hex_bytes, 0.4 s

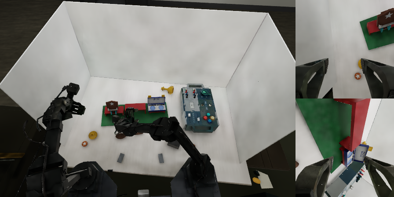R -66 952 533, 35 62 70, -2 -74 67, 65. L -392 767 471, -12 88 45, 95 23 -19, 62. Camera 1059, 0 82 57, 100 -1 0

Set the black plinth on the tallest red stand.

57377E877A277087CE018800800800800800800124
